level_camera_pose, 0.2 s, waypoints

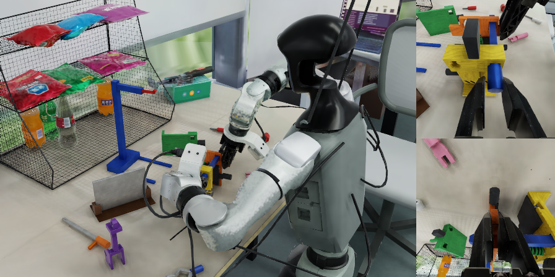R 44 634 1004, -26 96 11, -35 1 -94, 8. L -15 623 904, 30 51 81, 94 -1 -34, 17. Camera 710, 0 49 87, 100 0 0
R511659501474596511465501406008 L496656476530551581594499466017

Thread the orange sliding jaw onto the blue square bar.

R510658497474596510465500406000 L496656476530550581594499466000
